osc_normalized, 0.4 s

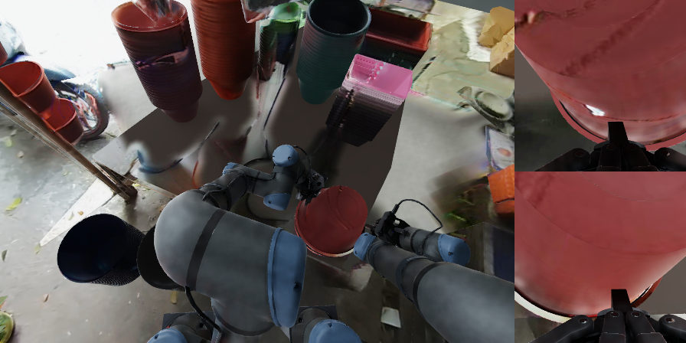R 333 -461 207, 44 20 -87, 77 -58 26, 0. L 479 -262 206, -6 -48 -88, -78 57 -26, 0. Camera 126 -4 1070, 47 -4 -88, -4 -100 2

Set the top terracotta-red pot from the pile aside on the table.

[0.011, 0.014, -0.001, 0.000, 0.000, 0.000, 1.00, -0.011, -0.019, -0.001, 0.000, 0.000, 0.000, 1.00]
